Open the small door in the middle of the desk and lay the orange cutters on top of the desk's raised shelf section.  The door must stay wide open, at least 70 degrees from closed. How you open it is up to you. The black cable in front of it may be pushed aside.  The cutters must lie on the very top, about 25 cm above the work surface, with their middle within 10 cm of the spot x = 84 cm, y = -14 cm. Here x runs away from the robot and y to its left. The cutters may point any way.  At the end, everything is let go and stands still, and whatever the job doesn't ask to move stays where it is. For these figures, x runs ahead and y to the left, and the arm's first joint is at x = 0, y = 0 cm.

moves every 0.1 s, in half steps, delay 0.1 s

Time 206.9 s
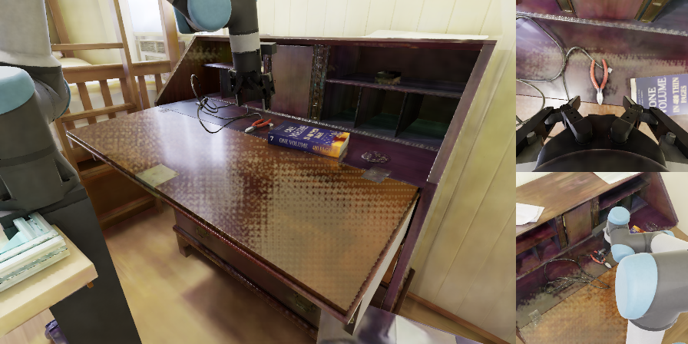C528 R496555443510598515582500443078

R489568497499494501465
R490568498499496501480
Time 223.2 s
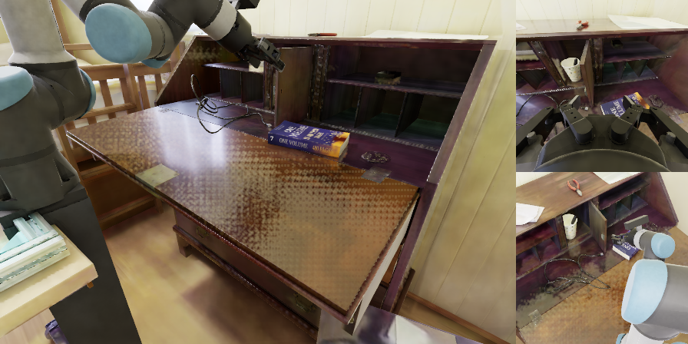C528 R508524430564557552563500422085

R500496497
hold
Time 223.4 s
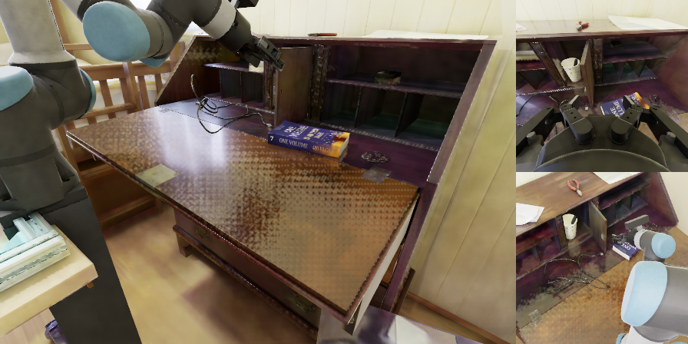C528 R508523430564557551563500422085

hold
hold
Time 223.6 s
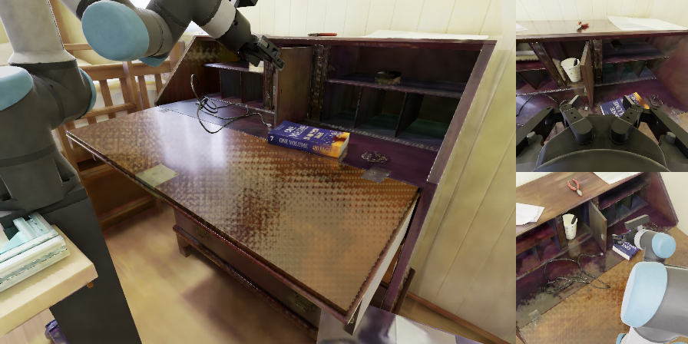C528 R508523430564557551563500422085

hold
hold
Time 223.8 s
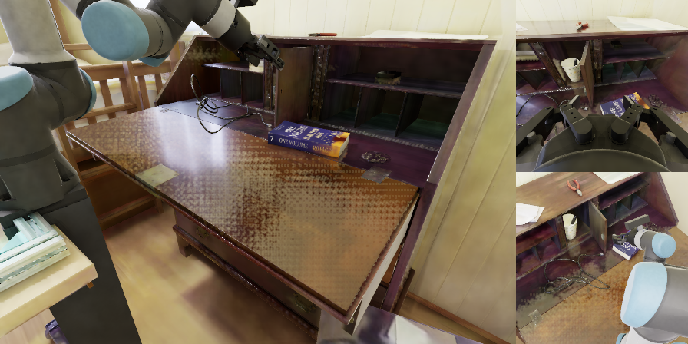C528 R508523429564557551563500422085

hold
hold
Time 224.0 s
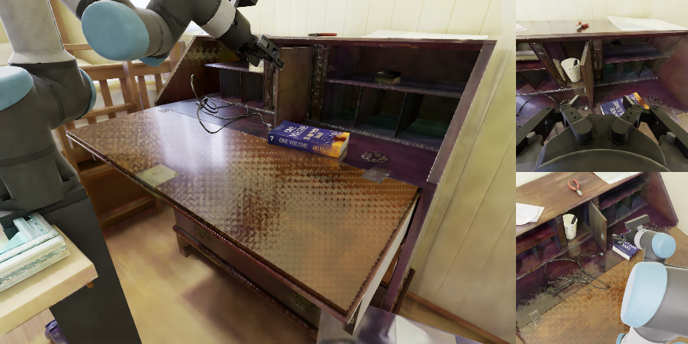C528 R508523429564557551563500422085

hold
hold
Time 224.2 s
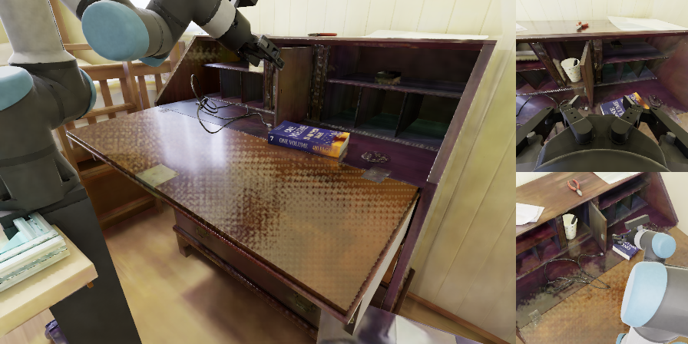C528 R508523429564557551563500422085

hold
hold
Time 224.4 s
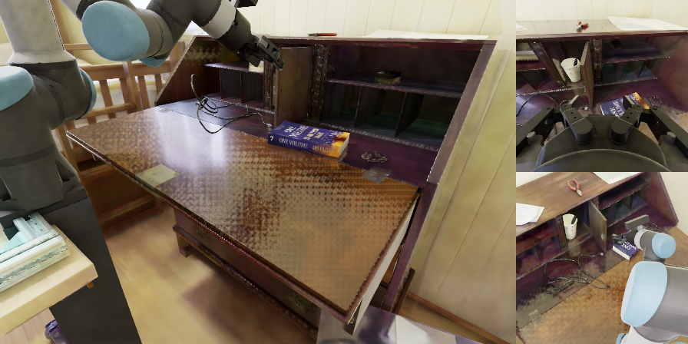C528 R508523429564557551563500422085

hold
hold
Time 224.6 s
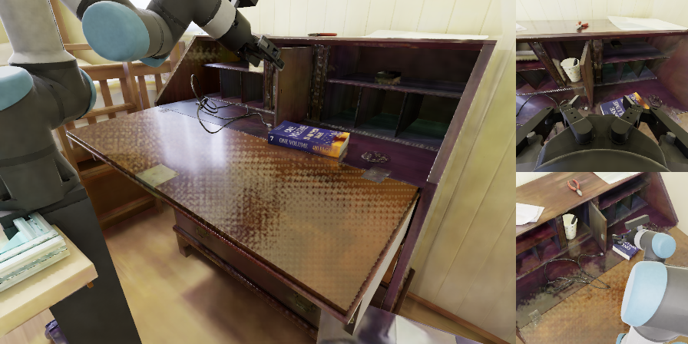C528 R508523429564557551563500422085

done
